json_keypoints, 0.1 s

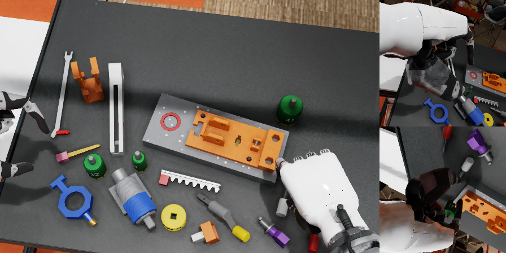R 316 -147 73, 26 15 -95, 84 46 31, 35, tips 11 79 184, 0 129 183, -11 82 116, -28 85 117, -46 87 119. L 279 189 216, -2 -76 -65, -95 22 -23, 40, tips 6 -72 186, -4 -132 182, -16 -84 118, -33 -83 117, -51 -87 118. Camera 93 -33 765, 40 6 -91, 14 -99 0
{"right": {"points": [284.2, -165.0, 187.5, 293.0, -159.3, 64.8, 338.9, -134.2, 81.6], "thumb": [10.8, 78.7, 183.9], "index": [-0.3, 129.1, 183.1], "middle": [-10.7, 82.2, 116.2], "ring": [-28.0, 84.6, 116.9], "little": [-46.0, 86.9, 118.8]}, "left": {"points": [281.3, 280.1, 293.9, 250.1, 195.7, 208.9, 307.5, 182.3, 222.7], "thumb": [6.2, -72.4, 186.0], "index": [-4.0, -131.6, 181.6], "middle": [-15.6, -83.6, 118.0], "ring": [-33.0, -83.1, 116.6], "little": [-50.8, -86.7, 117.7]}}

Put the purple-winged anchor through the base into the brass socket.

{"right": {"points": [271.0, -176.8, 185.2, 278.5, -157.8, 64.1, 325.5, -142.6, 80.6], "thumb": [10.8, 78.9, 183.9]}, "left": {"points": [281.2, 280.1, 293.9, 250.9, 195.5, 209.1, 306.7, 182.4, 222.6], "thumb": [6.2, -71.7, 186.1], "index": [-4.0, -131.8, 181.7]}}
